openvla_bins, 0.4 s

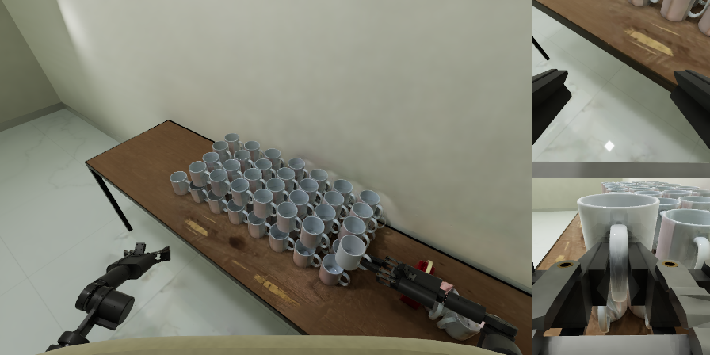R 340 280 846, -74 -26 62, 65 -51 56, 13. L -397 258 908, 0 -3 100, 100 -1 0, 77. Base. Camera 972, 0 -73 -68

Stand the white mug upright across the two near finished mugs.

126 126 130 131 127 129 0 128 128 128 128 128 128 254 128 128 128
